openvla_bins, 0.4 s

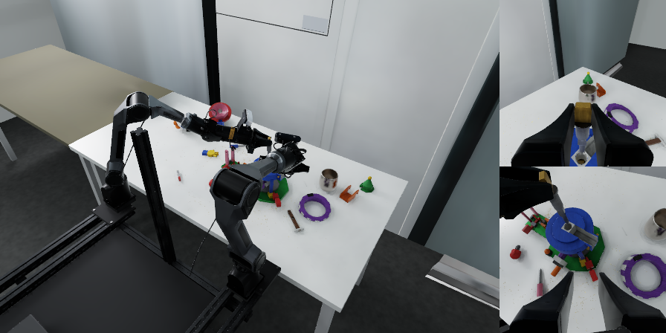R 109 5 1146, -2 18 98, 97 22 -2, 26. L 67 -96 1247, 96 16 22, 7 63 -78, 18. Camera 948, 1 -77 -63

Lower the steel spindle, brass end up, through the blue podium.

128 128 128 128 128 128 68 128 135 136 128 128 128 10
